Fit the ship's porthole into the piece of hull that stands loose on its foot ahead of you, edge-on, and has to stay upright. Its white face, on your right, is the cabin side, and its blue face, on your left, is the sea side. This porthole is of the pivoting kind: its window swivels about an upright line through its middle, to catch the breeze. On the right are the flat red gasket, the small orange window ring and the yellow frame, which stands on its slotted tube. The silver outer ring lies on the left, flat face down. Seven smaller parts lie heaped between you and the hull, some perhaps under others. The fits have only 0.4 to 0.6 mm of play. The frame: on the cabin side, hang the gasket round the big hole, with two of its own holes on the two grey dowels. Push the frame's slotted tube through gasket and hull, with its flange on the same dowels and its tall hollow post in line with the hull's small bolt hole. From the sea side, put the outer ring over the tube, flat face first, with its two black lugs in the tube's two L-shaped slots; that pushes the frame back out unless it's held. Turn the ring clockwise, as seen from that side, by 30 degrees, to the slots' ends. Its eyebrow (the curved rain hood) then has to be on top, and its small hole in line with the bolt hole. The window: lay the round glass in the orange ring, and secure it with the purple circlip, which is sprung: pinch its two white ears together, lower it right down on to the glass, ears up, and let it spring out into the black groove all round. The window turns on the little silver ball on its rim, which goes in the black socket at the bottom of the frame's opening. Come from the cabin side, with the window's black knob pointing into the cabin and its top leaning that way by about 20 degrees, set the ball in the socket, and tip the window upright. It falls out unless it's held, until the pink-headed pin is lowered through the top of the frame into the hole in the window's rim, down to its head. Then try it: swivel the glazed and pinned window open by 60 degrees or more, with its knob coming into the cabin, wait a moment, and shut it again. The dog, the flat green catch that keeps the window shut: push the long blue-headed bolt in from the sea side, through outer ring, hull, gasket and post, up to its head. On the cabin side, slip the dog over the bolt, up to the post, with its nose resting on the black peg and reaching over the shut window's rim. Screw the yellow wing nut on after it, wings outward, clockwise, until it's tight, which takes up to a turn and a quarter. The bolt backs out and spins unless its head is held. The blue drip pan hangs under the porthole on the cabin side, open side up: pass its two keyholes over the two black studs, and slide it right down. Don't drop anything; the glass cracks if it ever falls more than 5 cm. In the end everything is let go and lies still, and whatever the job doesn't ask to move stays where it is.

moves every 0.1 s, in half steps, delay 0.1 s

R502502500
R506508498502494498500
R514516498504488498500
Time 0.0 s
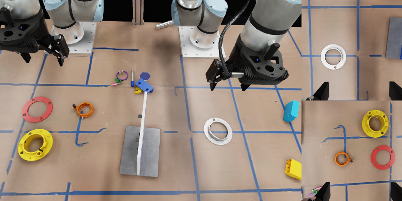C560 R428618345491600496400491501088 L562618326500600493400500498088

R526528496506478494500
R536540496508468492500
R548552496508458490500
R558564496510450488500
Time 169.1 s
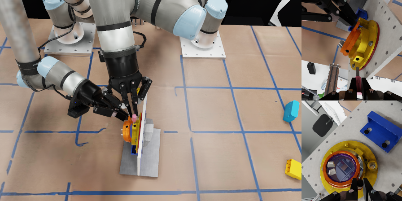C560 R488648316585516450527568568011 L495621306520582446593501536010

hold
hold
hold
hold
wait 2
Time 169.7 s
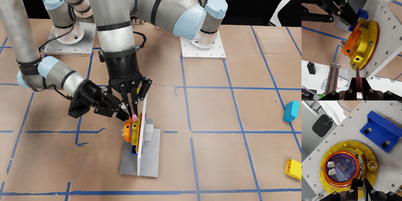C560 R488648316585516450527568568011 L495621306520582446593501536010

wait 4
R500502498
R500504498
R500504498
R500506498
R500506500
R500506500
R500506500
R500508500
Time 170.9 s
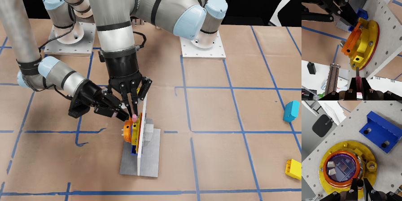C560 R488649317585517450527568568011 L495621306520582446593501536010

R500508498
R500508498
R500508498
R500506498
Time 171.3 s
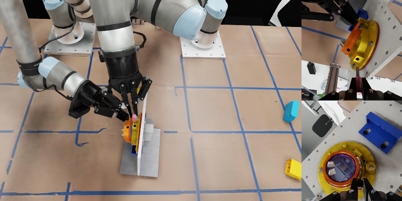C560 R488650316585517450527568568011 L495621306520582446593501536010

R500506500
R500504500
hold
hold
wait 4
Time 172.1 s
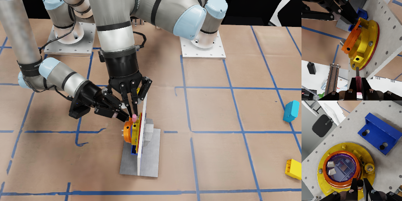C560 R488650317585516450527568568011 L495621306520582446593501536010

hold
R500500498500500502490
R502500498500500504490
R502498498502500510490
R504496498502500514490
R506494500502500518490
R506494500502500520490
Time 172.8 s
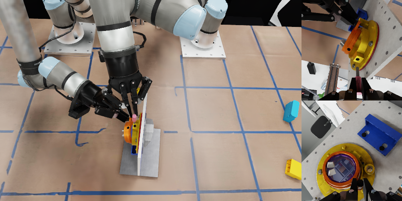C560 R489650316584520450524569568011 L495621306520582446593501536010

R506494502502500522490
R508492502502500522490
R508494502502500522490
R508494502502500522490
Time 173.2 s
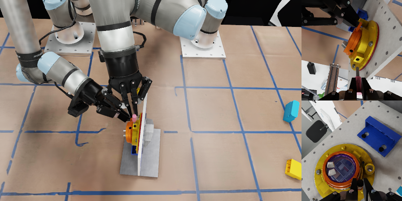C560 R490649316582528451518570569011 L495621306520582446593501536010

R508494502502500522490
R508494502502500522490
R508494502502500522490
R508494502502500522490
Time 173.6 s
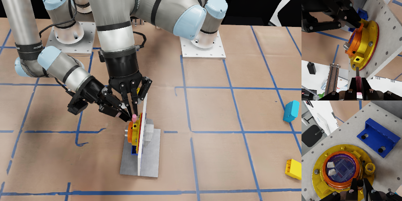C560 R490649316579536451511571570011 L495621306520582446593501536010

R506496502500500518490
R504496500500500512490
R502496500500500508490
hold
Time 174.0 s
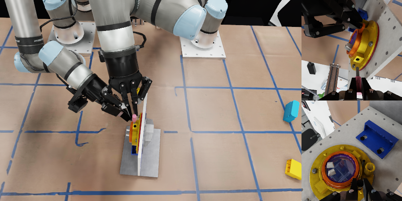C560 R491649316577541451506571570011 L495621306520582446593501536010

hold
hold
hold
hold
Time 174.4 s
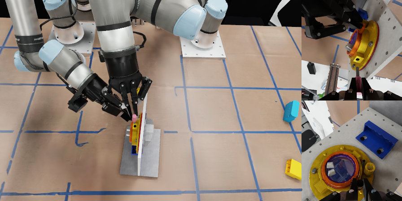C560 R491649316576542451506571570011 L495621306520582446593501536010

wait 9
L500504500
L500506500
L500510500500498498491
L500512500
L500514500
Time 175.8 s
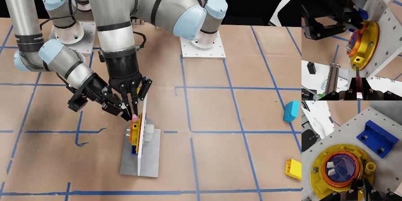C560 R491648316576542451506571570011 L495621306520582446593501536010

L500514500
L500512500
L500512500
L500512500
